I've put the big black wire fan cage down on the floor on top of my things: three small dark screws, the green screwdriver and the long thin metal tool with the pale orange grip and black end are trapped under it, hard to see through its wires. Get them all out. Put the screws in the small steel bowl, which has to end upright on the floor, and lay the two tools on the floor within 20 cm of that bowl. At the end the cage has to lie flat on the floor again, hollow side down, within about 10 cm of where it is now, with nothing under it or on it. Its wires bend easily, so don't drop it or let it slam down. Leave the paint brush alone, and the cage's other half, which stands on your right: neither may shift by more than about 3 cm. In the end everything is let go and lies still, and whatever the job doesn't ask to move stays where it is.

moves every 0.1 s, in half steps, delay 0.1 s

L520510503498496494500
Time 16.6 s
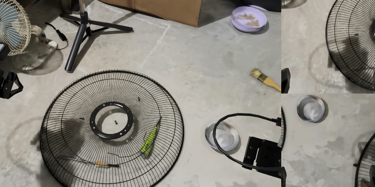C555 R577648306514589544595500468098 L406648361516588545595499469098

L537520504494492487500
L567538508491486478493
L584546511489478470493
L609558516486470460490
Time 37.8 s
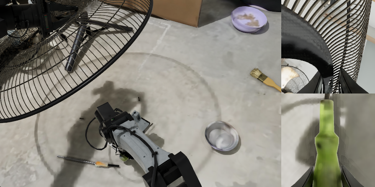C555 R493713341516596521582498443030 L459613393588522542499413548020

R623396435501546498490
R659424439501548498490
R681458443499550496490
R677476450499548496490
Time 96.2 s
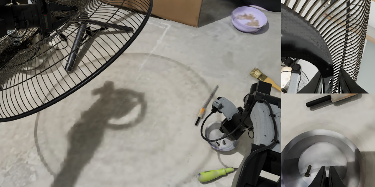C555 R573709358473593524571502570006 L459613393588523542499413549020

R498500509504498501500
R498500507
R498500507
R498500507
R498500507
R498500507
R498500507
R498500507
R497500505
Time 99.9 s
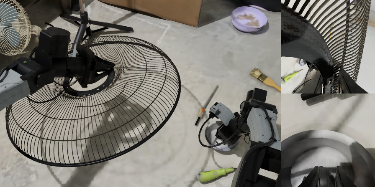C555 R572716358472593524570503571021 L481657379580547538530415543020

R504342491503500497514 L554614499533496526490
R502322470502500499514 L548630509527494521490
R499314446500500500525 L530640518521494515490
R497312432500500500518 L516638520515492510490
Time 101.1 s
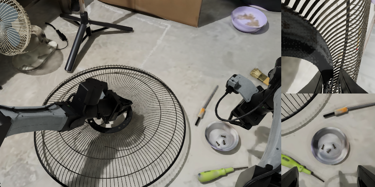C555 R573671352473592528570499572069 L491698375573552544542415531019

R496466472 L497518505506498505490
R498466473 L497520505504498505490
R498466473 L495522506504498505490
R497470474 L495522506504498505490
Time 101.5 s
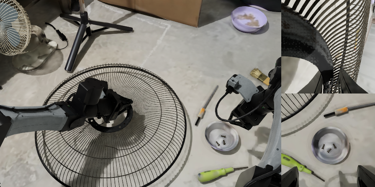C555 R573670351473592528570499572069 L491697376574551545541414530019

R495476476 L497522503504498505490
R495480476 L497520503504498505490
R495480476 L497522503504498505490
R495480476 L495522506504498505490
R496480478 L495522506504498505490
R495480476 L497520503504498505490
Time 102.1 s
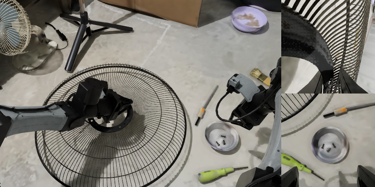C555 R573669351473592529570498572069 L491697376574551545541414530019

R496482478 L497522503504498505490
R496486478 L497522503504498505490
R496490480 L495522506504498505490
R496490480 L495522506504498505490
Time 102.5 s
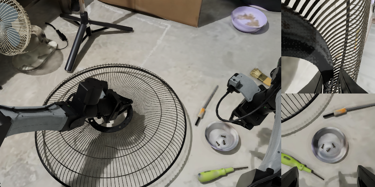C555 R573668351474592530570497572069 L491697376574551545541414530019

R496490480 L497522503504498505490
R496490480 L497522503504498505490
R496490480 L497522503504498505490
R496490480 L495522506504498505490
R496492480 L495522504504498505490
R495496483494500502500 L497520503504498505490
R493502483492500502500 L497518503504498505490
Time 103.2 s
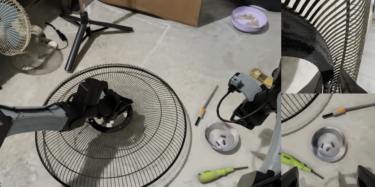C555 R574666350474591531570495571069 L491698376574551545542414529019

R494504485492500502500 L497516503
R494506485492500502500 L495516504
R494506485492500502500 L497516503
R494506485492500502500 L497516503
R494506485492500502500 L497516503
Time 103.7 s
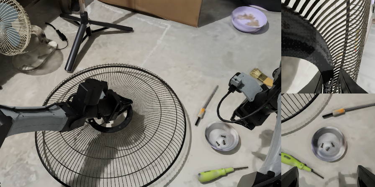C555 R574665350475591532570495571069 L491698376573551545542414529019

R494508487490500503500 L497516503
R494508487490500503500 L497516503
R494506487492500502500 L497516503
R494506487492500502500 L498512501
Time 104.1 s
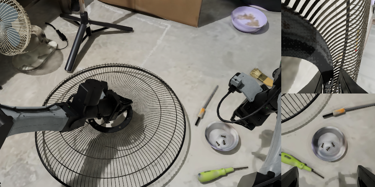C555 R574665350475591531570495571069 L491699376573551546542414529019

R494508487492500502500 L498506501
R494506487492500502500
R494506487492500502500
R495506489492500502500
R495506489492500502500
R495506489492500502500
R495506489492500502500
R495506489492500502500
R495506489492500502500
R495506489492500502500
R494506487492500502500
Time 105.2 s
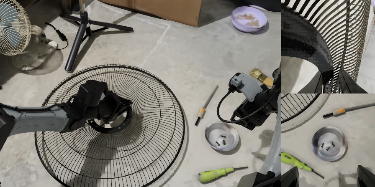C555 R574665350475591532570495571069 L491700377572552546543414528019

R496508487490500503500
R496510487490500503500
R496510487491500505500
R494510487491500505500
R494512485490500503500
R494512485491500505500
R494512485491500505500
R494512485490500503500
R494512487491500505500
R494512487491500505500
R494512485491500505500
R494512485491500505500
R494512487491500505500
R495508489492500502500
R499502496498500501500
R500500500
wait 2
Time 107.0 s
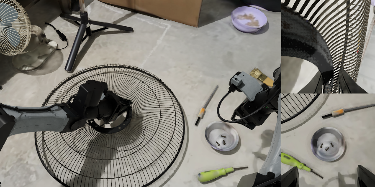C555 R574664350475591533570493571069 L491700377572552546543414529019

R498512494
R498516494492500502500
R498516494492500502500
R498516494495500504500
R498516494492500502500
R498516494494500502500
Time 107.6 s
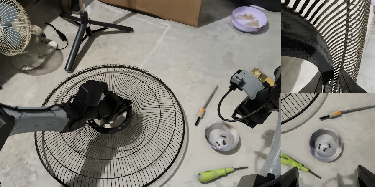C555 R574663351476591534570492571069 L491700377572552546543414529019

R498514494
R499512496
R499508498
hold
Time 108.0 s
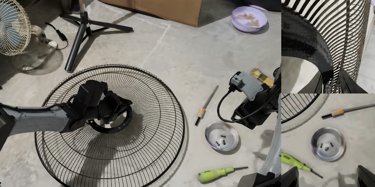C555 R574664350475591533570494571069 L491700377572552546543414529019

R499504498
R499504498
R502504499
hold
L500510500
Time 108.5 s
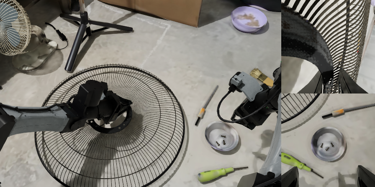C555 R574665350475591532570494571069 L491700377572552546543414528019

L500520500
L500530500
L500538500
L500542500
L500540500
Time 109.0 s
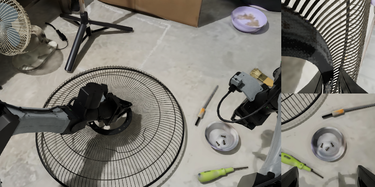C555 R574665350475591532570494571069 L490704376572552546543414528019

L502534501
L502532501
L503530503
L502536499
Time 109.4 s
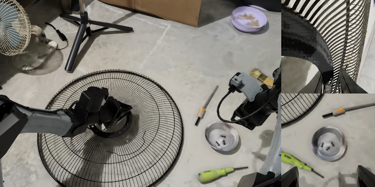C555 R574665350475592531570495571069 L491708377572551546543414528019

L499542498
L499548496
L496544493493500504490
L496542493493500504490
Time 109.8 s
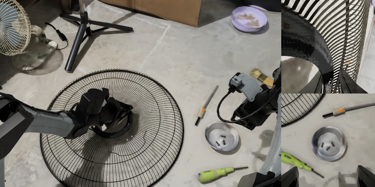C555 R574665350475592531570495571069 L491710378573549548542413525019

L495544491491500505490
L495542489489500505490
L495544489489500505490
L495542489489500505490
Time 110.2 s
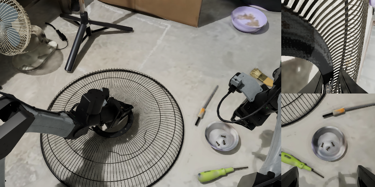C555 R574665350475592532570495571069 L491710378573548549541412524019

L495542489488500503490
L495544489489500505490
L495542489489500505490
L493542490489500505490
L493536490489500505490
L495528489488500503490
L493528490489500505490
L495528489489500505490
L495528489489500505490
L493528490489500505490
L495528489489500505490
L495528489489500505490
L493528490488500503490
L493528490488500503490
L495528489489500505490
L494528487489500505490
L493528490489500505490
L493528490489500505490
L495528489489500505490
L495542489488500503490
L495556489488500503490
L493566490487500506538
L494576487486500508538
L491582484479500514529
L483594478470500525500
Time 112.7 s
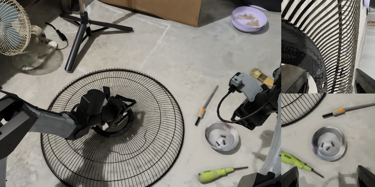C555 R574665350475591532570495571069 L493708380574543551538410520055

L468588468466500533500
L452588456459500539500
L438580443458500541500
L433562440459500539500
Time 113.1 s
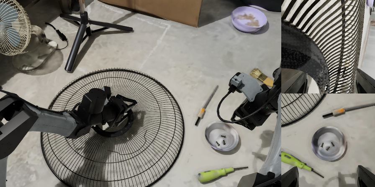C555 R574665350475591532570495571069 L492710379573548549542412523056

L435534440464500533500
L433520442467500530500
L429506442469500530500
L425496443469500528500
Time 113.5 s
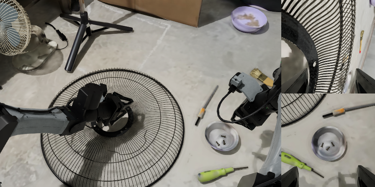C555 R574665350475591532570495571069 L489701376571551548545414526056

L415486437469500528500
L411480430467500528500
L411482430467500528500
L417488430467502528500
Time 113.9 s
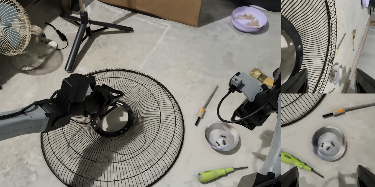C555 R574665350475591532570495571069 L481684372570551549545414525056

L426502438466502527500
L431516441466502527500
L441532446466502527500
L448538451467502524500
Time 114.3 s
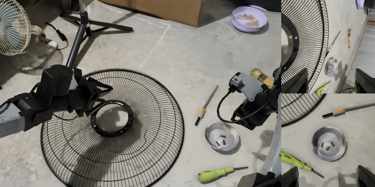C555 R574665350475591532570495571069 L474671367570552549546415526056

L459550458469502524500
L467558464471500521500
L473562470471500521500
L475562472473500520500
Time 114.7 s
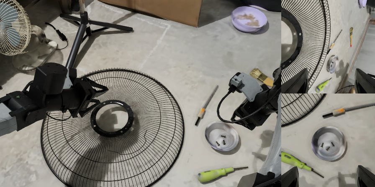C555 R574665350475591532570495571069 L471669365569555547548417527056

L476558474474500518500
L476558476474500518500
L476558476474500518500
L476558476474500518500
L476558476474500518500
L476556476474500518500
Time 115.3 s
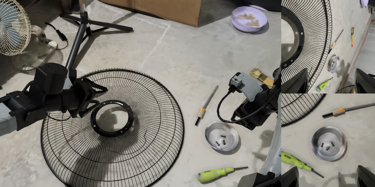C555 R574665350475591532570495571069 L471669364568556547549417528056

L479554477476500517500
L481550478479500514500
L484546480481500514500
L484546482481500514500
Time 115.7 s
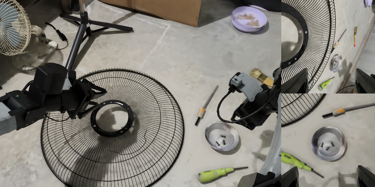C555 R574665350475591532570495571069 L470671364568558545550419530056

L484546482481500514500
L484546482481500514500
L484546482481500514500
L484546482481500514500
L485542484483500513500
L488534487486500510500
L491524490490500507500
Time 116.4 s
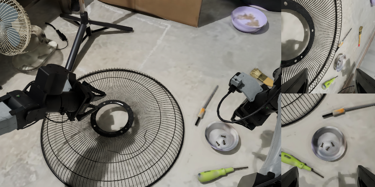C555 R574665350475591532570495571069 L469674362566562542552422534056

L493516492493500506500
L496514493495500506500
L496514493495500504500
L496514495495500504500
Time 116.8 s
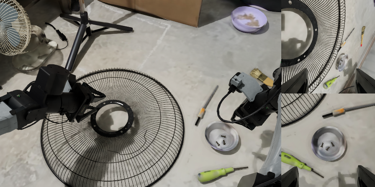C555 R574665350475591532570495571069 L468674362565564541553423535056

L496514495495500504500
L496514495495500504500
L496514495495500504500
L496514495495500506500
L496512495495500504500
L496510495
L497506497
L497504497
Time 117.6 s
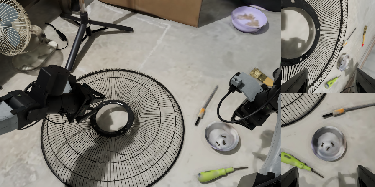C555 R574665350475591532570495571069 L468676361565565540554424536056

L497504497
L497504497
L497504497
L497504497
L498504499
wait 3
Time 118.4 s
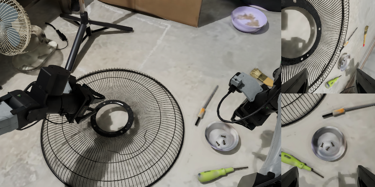C555 R574665350475591532570495571069 L468676361564565540554424537056

hold
hold
hold
hold
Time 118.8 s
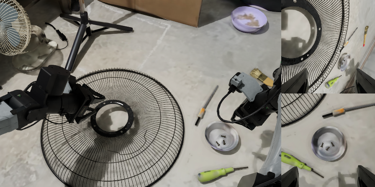C555 R574665350475591532570495571069 L468676361564565540554424537056

hold
hold
hold
hold
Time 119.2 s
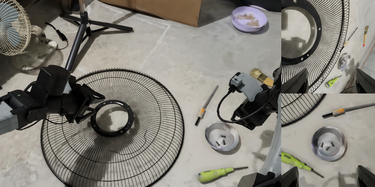C555 R574665350475591532570495571069 L468676361564565540554424537056

hold
hold
hold
hold
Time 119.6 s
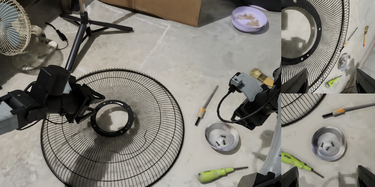C555 R574665350475591532570495571069 L468676361564565540554424537056

done
